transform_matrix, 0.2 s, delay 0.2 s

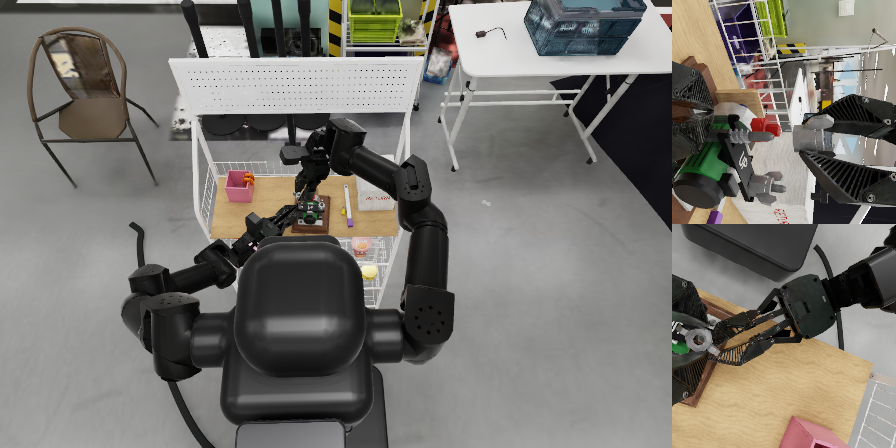R 539 30 175, -15 38 -91, 93 37 1, 21. L 553 49 75, 74 -66 -13, -67 -74 0, 0. Camera -196 -49 1268, 50 -3 -87, -3 -100 2
right matrix: -0.344 0.928 -0.145 0.539 0.848 0.374 0.376 0.030 0.404 0.006 -0.915 0.175; gripper: 0.021
left matrix: 0.096 -0.669 0.737 0.553 -0.092 -0.743 -0.663 0.049 0.991 -0.004 -0.133 0.075; gripper: 0.000

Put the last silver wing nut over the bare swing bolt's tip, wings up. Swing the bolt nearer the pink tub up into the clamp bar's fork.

right matrix: -0.351 0.925 -0.147 0.540 0.845 0.380 0.376 0.031 0.403 0.007 -0.915 0.169; gripper: 0.000
left matrix: 0.096 -0.669 0.737 0.553 -0.090 -0.743 -0.663 0.049 0.991 -0.002 -0.131 0.076
